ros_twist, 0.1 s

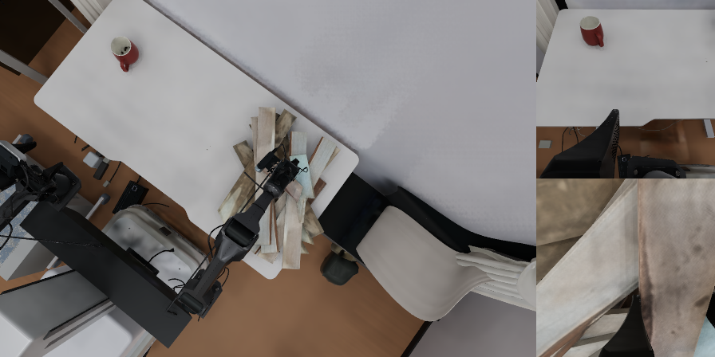R 478 -297 110, -2 2 -100, 99 -13 -3, 60. L 87 314 343, 73 -3 -68, 0 -100 5, 100. Camera 356 -325 1443, 7 5 -100, 59 -81 0

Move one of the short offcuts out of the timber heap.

right_twist: {linear: {x: -0.017, y: 0.014, z: 0.053}, angular: {x: 0.00, y: 0.00, z: 0.00}}
right_gripper: {position: 0.019}
left_twist: {linear: {x: 0.000, y: 0.000, z: 0.000}, angular: {x: 0.00, y: 0.00, z: 0.00}}
left_gripper: {position: 0.100}
